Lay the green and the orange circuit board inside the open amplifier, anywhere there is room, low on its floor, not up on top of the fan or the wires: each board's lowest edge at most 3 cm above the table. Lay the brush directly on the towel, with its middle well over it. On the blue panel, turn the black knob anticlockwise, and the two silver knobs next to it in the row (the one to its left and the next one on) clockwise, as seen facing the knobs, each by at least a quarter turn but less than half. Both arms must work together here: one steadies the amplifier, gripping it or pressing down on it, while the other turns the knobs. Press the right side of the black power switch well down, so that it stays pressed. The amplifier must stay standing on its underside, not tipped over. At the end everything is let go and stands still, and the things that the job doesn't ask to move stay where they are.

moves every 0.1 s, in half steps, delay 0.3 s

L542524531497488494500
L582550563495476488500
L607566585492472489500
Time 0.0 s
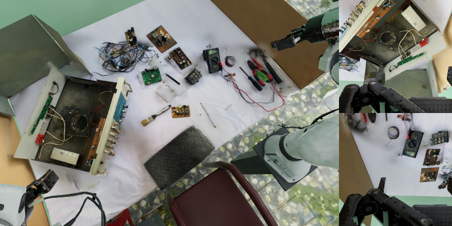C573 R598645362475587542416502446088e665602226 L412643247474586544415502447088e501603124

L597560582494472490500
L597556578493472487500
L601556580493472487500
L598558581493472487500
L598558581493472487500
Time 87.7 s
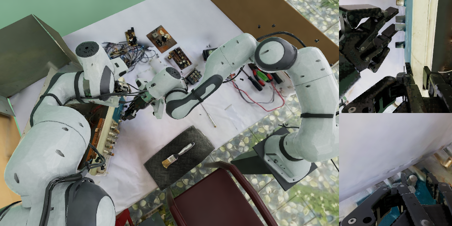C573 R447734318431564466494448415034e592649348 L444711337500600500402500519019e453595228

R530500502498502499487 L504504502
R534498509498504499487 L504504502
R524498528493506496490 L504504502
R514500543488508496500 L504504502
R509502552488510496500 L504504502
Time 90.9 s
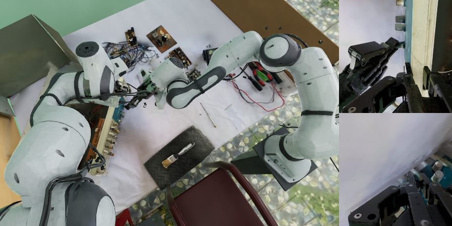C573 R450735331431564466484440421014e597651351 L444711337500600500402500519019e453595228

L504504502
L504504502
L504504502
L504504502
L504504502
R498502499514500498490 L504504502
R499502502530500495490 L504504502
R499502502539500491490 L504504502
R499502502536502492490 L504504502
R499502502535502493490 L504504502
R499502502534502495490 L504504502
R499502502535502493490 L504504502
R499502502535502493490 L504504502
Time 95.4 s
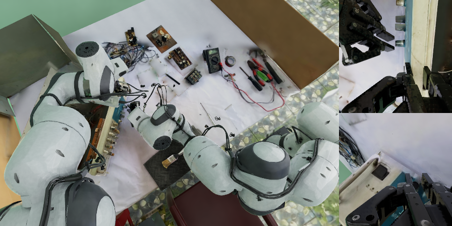C573 R453735331450563560485562423021e563635249 L444711337500600500402500519019e453595228

R501504498455498508500 L504504502
R500508496455498508500 L504504502
R499506497453498507500 L504504502
R497502501452498509500 L504504502
R496500503452498509500 L504504502
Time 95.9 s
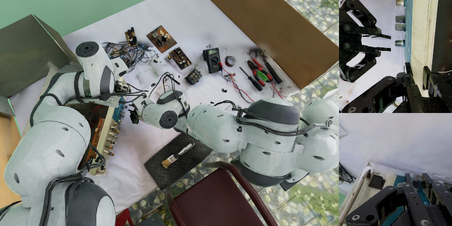C573 R454734331444575535481529406021e564620273 L444711337500600500402500519019e453595228

R500510496455498508500 L504504502
R496502495469498507500e546524628 L504504502
R494498499469498507500e555538628 L504504502
R496500500478500504500 L504504502
R497502496468498506500 L504504502
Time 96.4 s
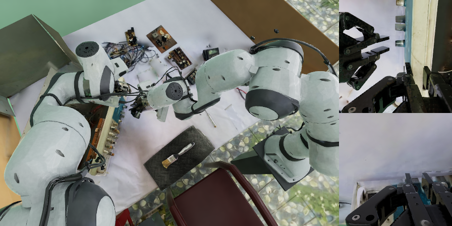C573 R455736330440579508480494402021e571616309 L444711337500600500402500519019e453595228

R499502497458500507500 L504504502
R498498504451500511500 L504504502
R499498511451500513500 L504504502
R498504490451498511500 L504504502
R492502489472498506500 L504504502
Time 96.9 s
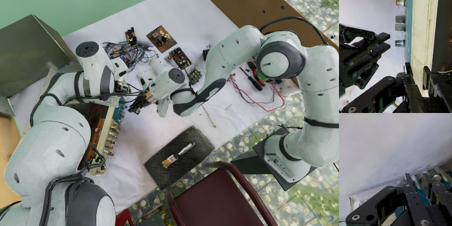C573 R454735330435574483481463409021e587631339 L444711337500600500402500519019e453595228

R497502505495500502500 L504504502
R496498498 L504504502
R496500495 L504504502
R503508504 L504504502
R503506506 L504504502
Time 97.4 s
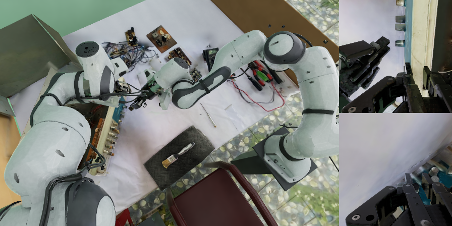C573 R454734330431563466485440421021e603653354 L444711337500600500402500519019e453595228

L504504502
L504504502
L504504502
L504504502
L504504502
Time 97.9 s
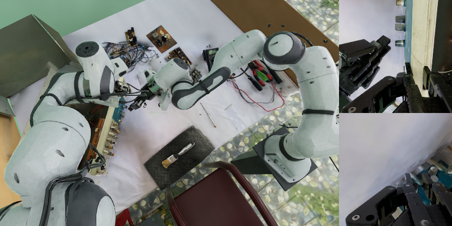C573 R454735330431563466484440421021e602652353 L444711337500600500402500519019e453595228

L504504502
L504504502
R495502502 L504504502
R490504502 L504504502
R484506501 L504504502
R482504500 L504504502
R481502501 L504504502
R483500502 L504504502
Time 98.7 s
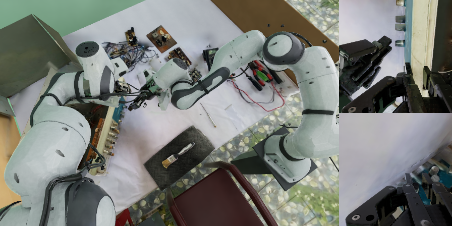C573 R453735330431564466484441421021e601653353 L444711337500600500402500519019e453595228

R488500501497498501479 L504504502
R496500500497498501479 L504504502
R500500500500498500481 L504504502
R502500501500500500486 L504504502
R502500501500500500486 L504504502
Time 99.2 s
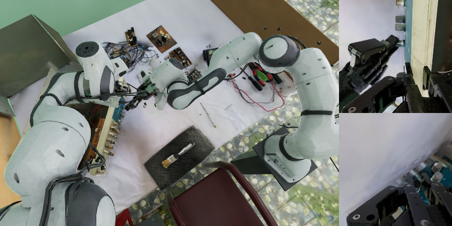C573 R449735330431563466484440422017e599655352 L444711337500600500402500519019e453595228

R502500501500500500486 L504504502
L504504502
L504504502
L504504502
L504504502
L504504502
L504504502
R501502503515500497490 L504504502
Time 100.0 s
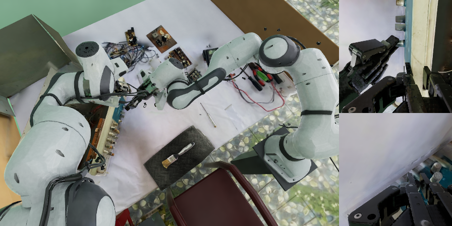C573 R449735330431563465484440422015e598653351 L444711337500600500402500519019e453595228

R501502503531500493490 L504504502
R501502503539502491490 L504504502
R501502503538502493490 L504504502
R501502503535502493490 L504504502
R501502503537502494490 L504504502
R501502503538502493490e424420377 L504504502
R501502503537502494490 L504504502
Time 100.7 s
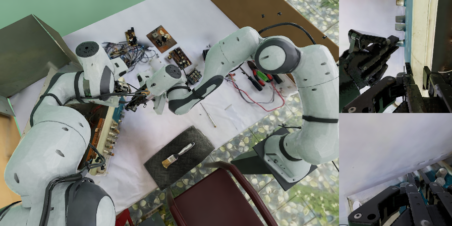C573 R449736330435574484482464408015e587636340 L444711337500600500402500519019e453595228

R501502503535502493490 L504504502
R501502503535502493490 L504504502
R501502503537502494490 L504504502
R501502503538502493490 L504504502
R501500503538500493490 L504504502
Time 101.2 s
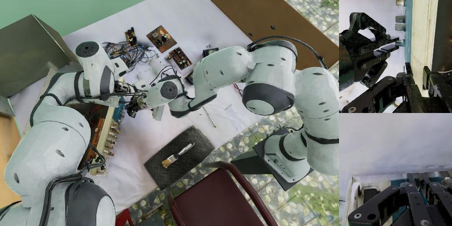C573 R449736331440579510481498402015e570620310 L444711337500600500402500519019e453595228

R501500503538500493490 L504504502
R501500503537500494490 L504504502
R501500503537500494490 L504504502
R501500503538500493490 L504504502
R501500503538500493490 L504504502
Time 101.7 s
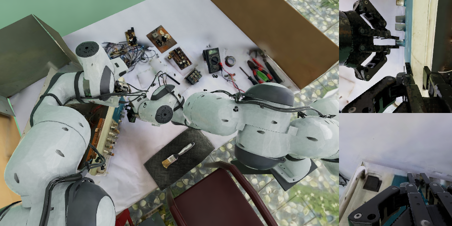C573 R449736332445576536482531407015e562623277 L444711337500600500402500519019e453595228

R501500503538500493490 L504504502
R501500503538500493490 L504504502
R502500501522502496490e506540449 L504504502
R502500501509502500490e504520475 L504504502
R502500501500498500514 L504504502
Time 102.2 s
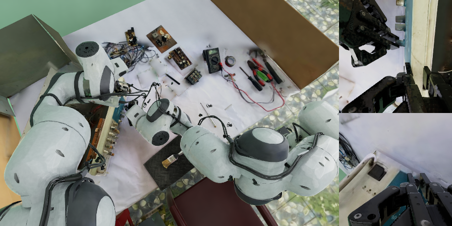C573 R449736332449565556485558420015e561633255 L444711337500600500402500519019e453595228

R502500501500498500507 L504504502
R502500501501500498507 L504504502
R500504496 L504504502
R498502495 L504504502
R497502494 L504504502
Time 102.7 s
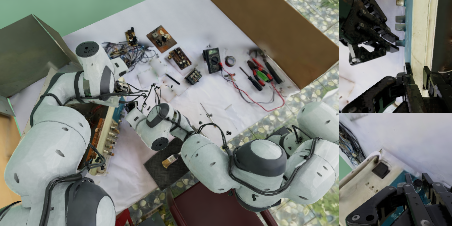C573 R450735333450560562485565426021e562638249 L444711337500600500402500519019e453595228

R497502496 L504504502
R499502497 L504504502
L504504502
L504504502
L504504502
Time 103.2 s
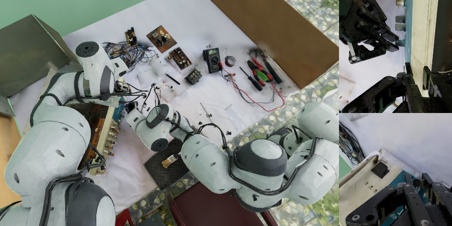C573 R450736332450560563486566426021e562637249 L444711337500600500402500519019e453595228

L504504502
R513498496 L504504502
R525498491 L504504502
R530494502488508510479 L504504502
R524492515477516517479 L504504502
R513494532469518520481 L504504502
R508498531467518521491 L504504502
R508500529467518521500 L504504502
R511500526467520521500 L504504502
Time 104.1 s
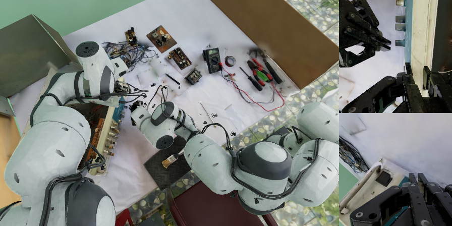C573 R454735334450563560475555421005e563635249 L444711337500600500402500519019e453595228

R510498528467520521500 L504504502
R508496529467520521500 L504504502
R508500529467520521500 L504504502
R508500527467520521500 L504504502
R508500515480510512500 L504504502
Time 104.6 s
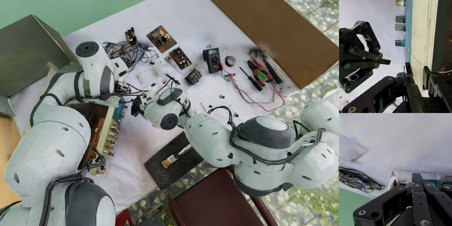C573 R456734342446569549451522415000e561629262 L444711337500600500402500519019e453595228

R505502503495502502500 L504504502
R501504494 L504504502
R501502494 L504504502
L504504502
R503500504 L504504502
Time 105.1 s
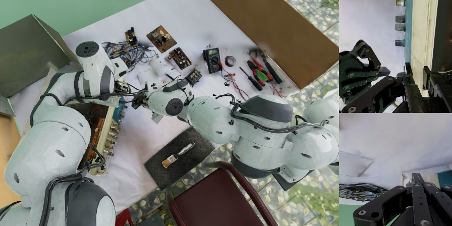C573 R458734346443571541441500419000e560625273 L444711337500600500402500519019e453595228

L504504502
L504504502
L504504502
L504504502
L504504502
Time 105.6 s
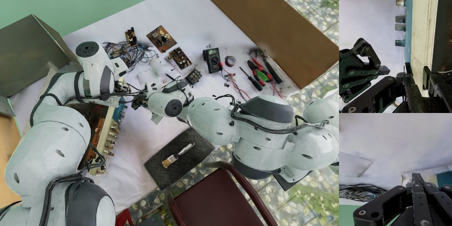C573 R458734346444571542441501419000e561625273 L444711337500600500402500519019e453595228

L504504502
L504504502
L504504502
R490500506 L504504502
R480500512 L504504502
R473500517 L504504502
R474502516 L504504502
R484502510 L504504502
R486502506 L504504502
R487502504 L504504502
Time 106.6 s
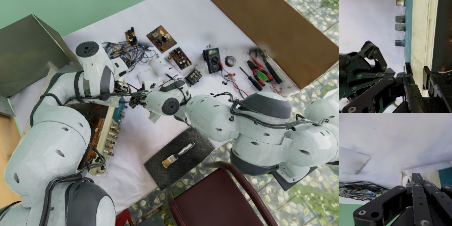C573 R454734348444571542441501419000e560625275 L444711337500600500402500519019e453595228

R488502505 L504504502
R491502504 L504504502
R490502502 L504504502
R487500502 L504504502
R487500502 L504504502
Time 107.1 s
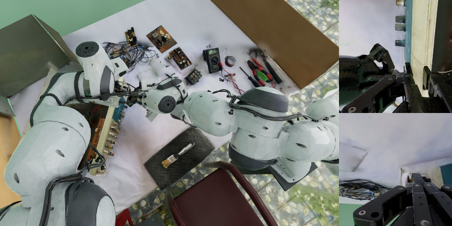C573 R451734350444571542441501419000e560626279 L444711337500600500402500519019e453595228

R487500502 L504504502
R485500503 L504504502
R486498502 L504504500
R487498500 L506504501
R489496499 L507504499
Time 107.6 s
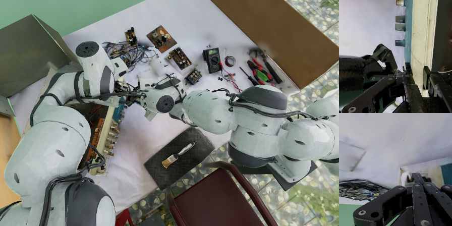C573 R450734350444572542441501420000e560626280 L444711337500600500402500519019e453595228

R488496496 L507504499
R490496497 L507504499
R490496497 L507504499
R488496496 L507504499
R490496497 L507504499
R490496497 L507504499
R490496497 L507504499
R490496497 L507504499
R490496497 L507504499
R490496497 L507504499
R488496496 L507504499
R490496497 L507504499
R490496497 L507504499
R490496497 L507504499
R503496490 L507504499
R516496482 L507504499
R529498475 L507504499
R536500478 L507504499
R525490466498486499540 L507504499
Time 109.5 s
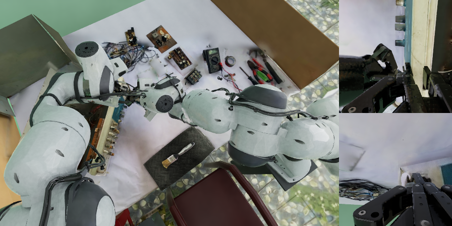C573 R450734350444571542441501419000e560626280 L443711337500600500402500519019e453596228

R516482452497474494540 L507504499
R508476441494464490540 L507504499
R499474436495460488540 L507504499
R496476435495456488540 L507504499
R496478435493458487532e559452646 L507504499
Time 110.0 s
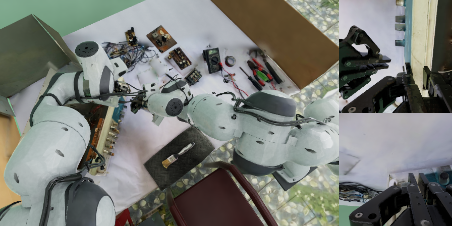C573 R456732339441573533452501412015e562621277 L443711337500600500402500519019e453596228

R494482468495476493523 L507504499
R497490485497488496515e523488555 L507504499
R497496492500496500506e504498509 L507504499
R500502496 L507504499
R499496497 L507504499
